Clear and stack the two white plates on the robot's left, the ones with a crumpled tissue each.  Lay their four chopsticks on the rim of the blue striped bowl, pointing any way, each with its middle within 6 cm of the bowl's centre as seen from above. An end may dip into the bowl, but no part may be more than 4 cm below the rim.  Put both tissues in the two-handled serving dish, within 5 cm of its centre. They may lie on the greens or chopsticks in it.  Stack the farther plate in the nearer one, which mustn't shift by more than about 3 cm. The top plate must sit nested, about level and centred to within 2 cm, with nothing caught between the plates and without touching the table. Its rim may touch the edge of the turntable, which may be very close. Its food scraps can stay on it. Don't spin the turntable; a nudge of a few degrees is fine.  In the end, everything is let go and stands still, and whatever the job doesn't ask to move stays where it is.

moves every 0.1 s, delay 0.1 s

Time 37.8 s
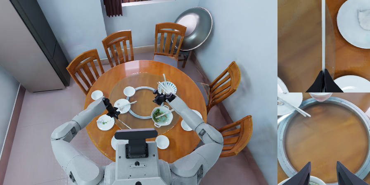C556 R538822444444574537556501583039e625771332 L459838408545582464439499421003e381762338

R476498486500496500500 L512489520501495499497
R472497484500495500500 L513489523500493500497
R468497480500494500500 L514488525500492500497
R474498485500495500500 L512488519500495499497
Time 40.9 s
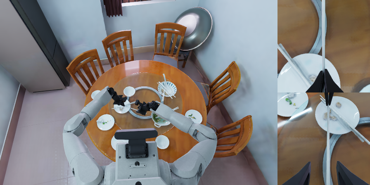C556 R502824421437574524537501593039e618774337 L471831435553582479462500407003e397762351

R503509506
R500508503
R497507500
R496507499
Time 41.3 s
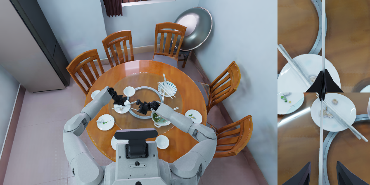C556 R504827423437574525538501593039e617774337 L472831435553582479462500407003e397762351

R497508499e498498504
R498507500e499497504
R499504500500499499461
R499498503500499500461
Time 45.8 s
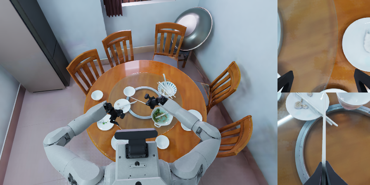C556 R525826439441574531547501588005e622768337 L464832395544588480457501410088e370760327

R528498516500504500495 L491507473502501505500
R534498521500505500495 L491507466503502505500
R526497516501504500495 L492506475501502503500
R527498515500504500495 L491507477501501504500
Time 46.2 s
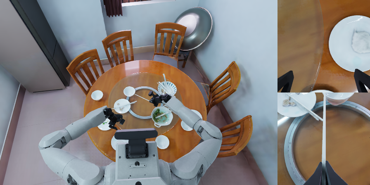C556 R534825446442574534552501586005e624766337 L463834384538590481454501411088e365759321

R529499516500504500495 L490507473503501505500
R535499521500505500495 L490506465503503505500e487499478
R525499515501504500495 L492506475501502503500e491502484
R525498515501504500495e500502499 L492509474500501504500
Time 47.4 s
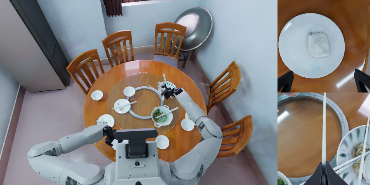C556 R564825466448574543565501576005e622763341 L455842352520597487448500415088e356756306

R524500516500503500495 L497508492502501501500
R530500521500505500495 L496511490502501502500
R522498515501503500495e493503506 L496508492
R520499514501503500495e492503506 L498505493
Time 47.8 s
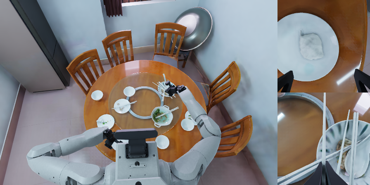C556 R574824473450573546568500573005e620763344 L454845350518598489446500416088e356756304

R523501516500504501495
R529505518499504500495
R520502512
R519500514501503500495
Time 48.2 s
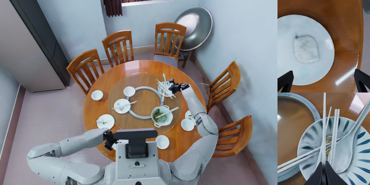C556 R583825479453574548572501570005e616763347 L454846349518598489446500416088e356757304

R519501515501503501495
R521504516500504500495
R518503512
R510500509
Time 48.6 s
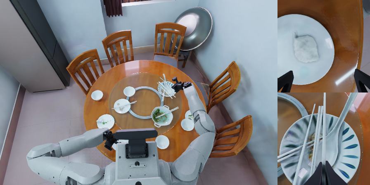C556 R590825485454573550574501567005e612762351 L453846349517598489447500415088e355756304

R503505504
R499511501
R499513499
R499512499
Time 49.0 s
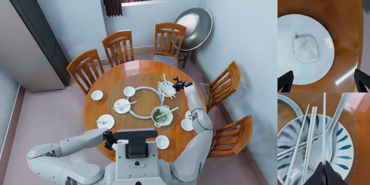C556 R591827487454572551574501567005e608761354 L453845349517598489447500415088e355756304

R500510499
R501511498
R500511498
R500510498
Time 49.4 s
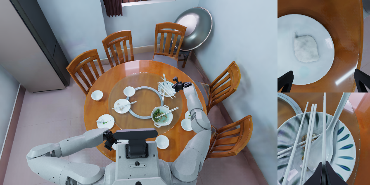C556 R591830487454572551574500567005e606762355 L453845349517598489447500415088e355756304

R500507498
R500504498
R501503498
R501503498
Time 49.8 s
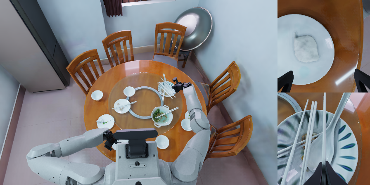C556 R591831487453572551574501567005e606763355 L453845349517598489447500415088e355756304

R501502498
R501502499
R502502499
R502501499
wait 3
R501508499
R502514499
R501516499
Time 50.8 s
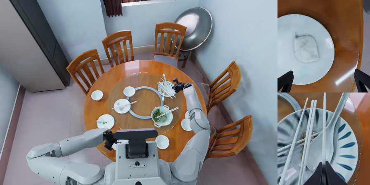C556 R592833487454572551574500567005e604763355 L453845349517598489447500415088e355756304

R496513499
R495510500
R497509500
R498508500
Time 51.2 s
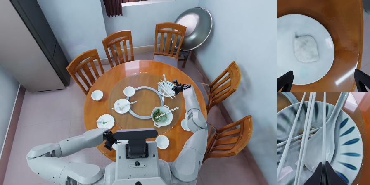C556 R592838486454572551574500567005e601764356 L453845349517598489447500415088e355756304

R498507500
R497507500
R498507501
R498504501500501500514
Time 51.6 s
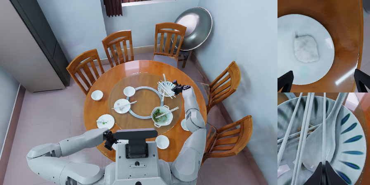C556 R592841486454572551574501567005e599765357 L453845349517598489447500415088e355756304

R497501501500501500514e500502499
R498500500500500500511
R500502498
hold
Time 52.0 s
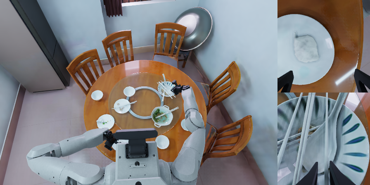C556 R591841486454573551574500567017e598765357 L453845349517598489447500415088e355756304

hold
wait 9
R498491500
R497481499
R498468498
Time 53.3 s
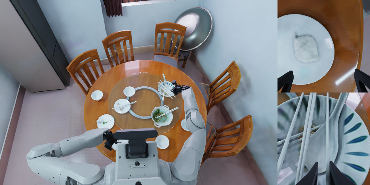C556 R589839486454573550574501567017e602765355 L453845349517598489447500415088e355756304

R501461497
R489471493500499499538
R476485490500497499538
R464493487500495499523
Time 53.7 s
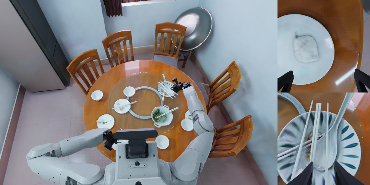C556 R587825484455573551574499567050e611763351 L453845349517598489447500415088e355756304

R471501489499496499505
R473502489499497499500
R472501489499498499500
R466500486499496499500e500510493
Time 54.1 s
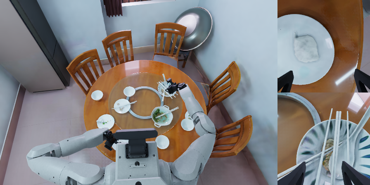C556 R574826479454575547571499571054e614764348 L453845349517598489447500415088e355756304

R473501490499497500500e498509496
R473503490499497499500
R466504488499496499500
R460501486499495499500
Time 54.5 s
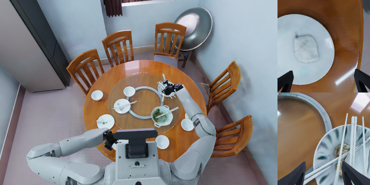C556 R564825474453576545568499574054e615767346 L453845349517598489447500415088e355756304

R470501490499497499500
R470501491499497499500
R466501490499496499500
R461501487499495499500
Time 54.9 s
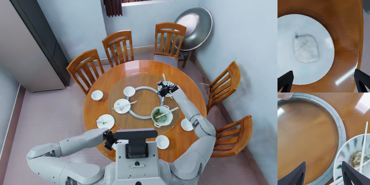C556 R552825469452578541564498577054e614768345 L453845349517598489447500415088e355756304

R468501490500496500500
R468501490500497500500
R467502489499497499500
R463502487498496498500
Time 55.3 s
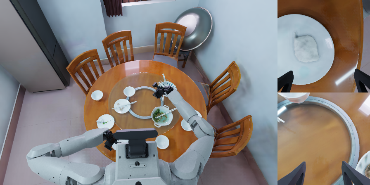C556 R542826465452578539562498579054e612770346 L453845349517598489447500415088e355756304

R468500490499496499500
R466499491500496500500e490507503
R466500490500497499500
R462501487499496499500
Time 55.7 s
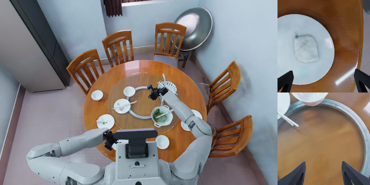C556 R531826461453580537558498581054e609771346 L453845349517598489447500415088e355756304

R468500489499496500500
R467499490499496500500
R466499490499496499500
R462499488500496498500
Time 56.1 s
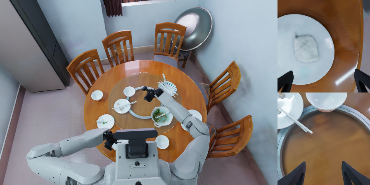C556 R520827455452581533554499584054e605773347 L453845349517598489447500415088e355756304

R467499490500497499500
R466497490500496500500
R466499489499496499500e489498509
R463500488499496499500e487497511
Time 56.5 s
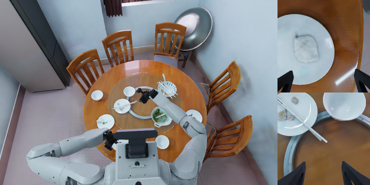C556 R508828450453583530551498586054e601774349 L453845349517598489447500415088e355756304

R470496492500497500500
R467494493500497500500
R466496490499496499500
R461497488499496499500
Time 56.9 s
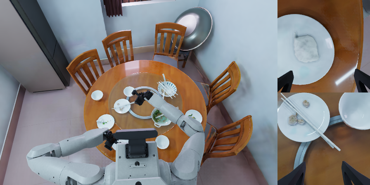C556 R497827446453584527547499588054e597774352 L453845349517598489447500415088e355756304

R467498490500496500500
R467498490500496500500e487494511
R466498489500496499500e486492513
R463494490500496499500
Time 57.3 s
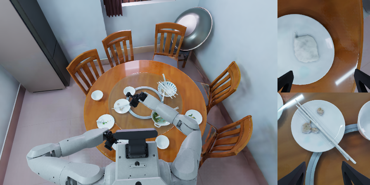C556 R486829440453585523543499590054e591774355 L453845349517598489447500415088e355756304

R469492495
R466495491500496500500
R466499489499496498500e482493513
R462499487499496498500e479491514
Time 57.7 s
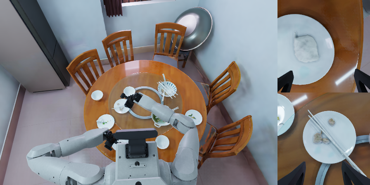C556 R474828436454586521539499592054e585773358 L453845349517598489447500415088e355756304

R469494493500497500500
R469492494501497500500
R468497491500497499500
R464499489499497499500e476490513
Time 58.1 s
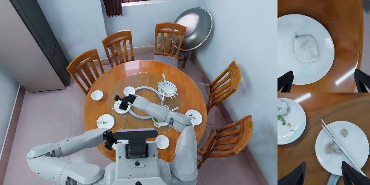C556 R463826432454587519535499594054e578771361 L453845349517598489447500415088e355756304

R468499489499496499500e481487513
R468496492500496499500
R467495495501497500500
R463501491500497499500
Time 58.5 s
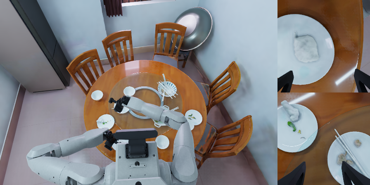C556 R452827427455588516531499595054e569769365 L453845349517598489447500415088e355756304

R470501490499497499500e479488511
R468504488499496499500e478485512
R467502491500496499500
R465500497502497499500
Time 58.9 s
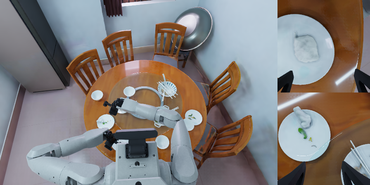C556 R441831422457589511527501596054e560767367 L453845349517598489447500415088e355756304

R470501492500497500500
R469507488499497500500e474491506
R468513488499497499500e471491505
R468514492501496498500
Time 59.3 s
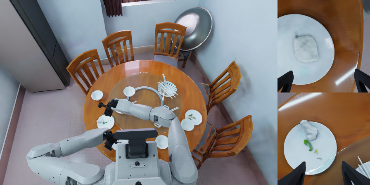C556 R431835417458590509523501597054e550765368 L453845349517598489447500415088e355756304

R471503494501497500500
R473509491500497500500
R476517492
R480520495500498499500
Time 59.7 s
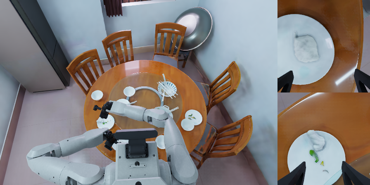C556 R421838415458590508520500598054e541765367 L453845349517598489447500415088e355756304

R480517491
R486508494
R492508497
R497511500
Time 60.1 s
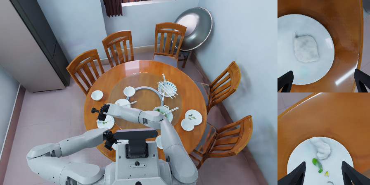C556 R415843412458590507518501598054e534767365 L453845349517598489447500415088e355756304

R500512502
R499511499
R497509497
R495507497
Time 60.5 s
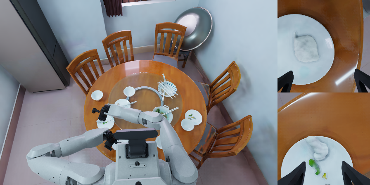C556 R417848413458591507519501598054e533768364 L453845349517598489447500415088e355756304

R496506498e493508493
R497507498e494509493
R498507497
R498504497
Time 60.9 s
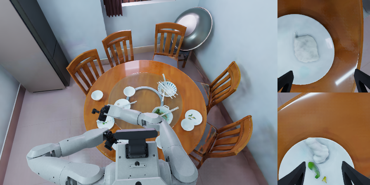C556 R417850413458590508519500598054e532770362 L453845349517598489447500415088e355756304

R497500498
R497499499
R496499499
R497499499
R497499498
R497499499
R497499499
R497499499
R497499499
R497499499
R497499499
R497499499
R498499499
hold
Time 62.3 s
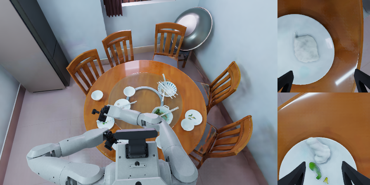C556 R416850413458590507518501598054e531771362 L453845349517598489447500415088e355756304

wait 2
R498509499
R496517498500501500500
R496525497
R495530494
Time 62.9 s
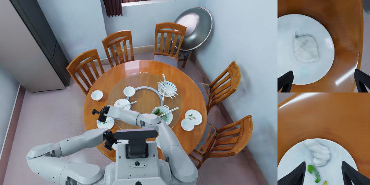C556 R415855413458590508519500598055e529772360 L453845349517598489447500415088e355756304

R497524496
R498515498e489512488
R499510499e492511489
R500511499
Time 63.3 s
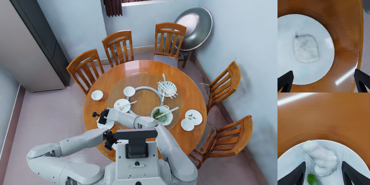C556 R414862413458590508519500598055e525776356 L453845349517598489447500415088e355756304

R500510497499501499469
R499504498500500499469
R498500499500500500482
hold
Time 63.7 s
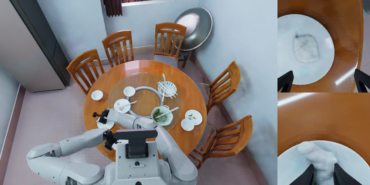C556 R414865412458590508520501598027e524777355 L453845349517598489447500415088e355756304

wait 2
R500490500500500500507
R500481500
R500472500
R504467506
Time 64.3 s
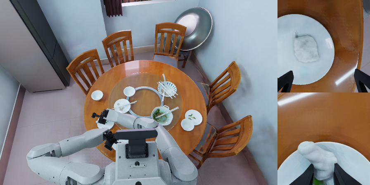C556 R413859409458591506519502598027e526776356 L453845349517598489447500415088e355756304

R505479507
R505493505
R503500503
R504504500
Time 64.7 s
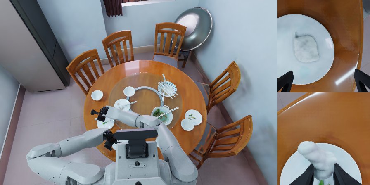C556 R413852412458590508519500598027e529774359 L453845349517598489447500415088e355756304

R503503500
R503502500
R503502500
R503502501
R504502501
R503502501
R503502501
R503502501
R503502501
R503502501
R502501500
R513494500500501500500
R523487499500503500500
R532482501500504500500
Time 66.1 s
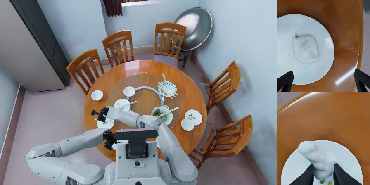C556 R416850410458590508520501598027e534774359 L453845349517598489447500415088e355756304

R537481503500504499500
R537481501500504499500
R523488500e529491508
R522490498500502501500e528488509
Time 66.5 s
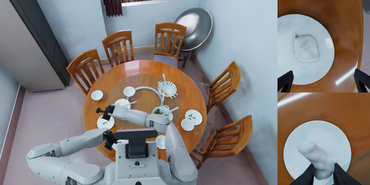C556 R429843411459591510526501597027e548774362 L453845349517598489447500415089e355756304

R528484499500502500500
R533476502500503501500
R530486507501503499500
R531493503501504499500e530488505 L501500501
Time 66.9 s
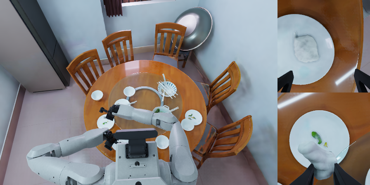C556 R439837411459590511529501596027e560772364 L453845349517598489447500415089e355756304

R533492499500504500500e534486504 L502500501
R534486497500503501500 L502501501
R529490506502503500500 L502501501
R531496504501503499500e528487501 L503501501
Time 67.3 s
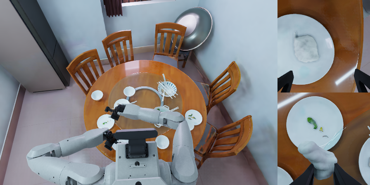C556 R451834411459590513533501594027e572768365 L453845349517598489447500415089e356757304

R534498499500504499500e531484501 L504501502
R536494497500503501500 L504501502
R529494506501503501500 L504501502
R532498505501504500500 L504502502
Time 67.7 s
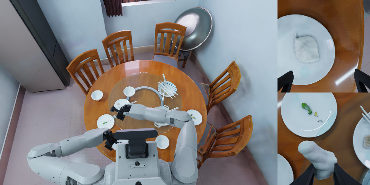C556 R463835410460591514537502593027e584764364 L454846350518598489447500415089e356757304

R533499501501504500500e528486496 L504502502
R536498496500504500500e532483495 L505502502
R531499501500503499500 L505501501
R530494507502504500500 L504501502
